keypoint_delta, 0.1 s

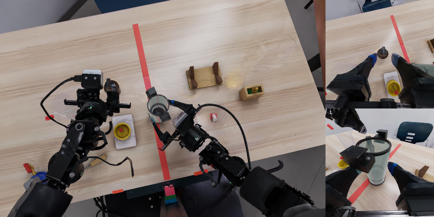R -5 701 148, -73 21 65, 67 -1 74, 60. L -156 663 204, 4 67 75, 100 0 -5, 37. Camera 779, 1 98 21, 100 -1 0

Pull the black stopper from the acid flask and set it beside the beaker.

R500500499526502527471503468 L499501500504502499495501499
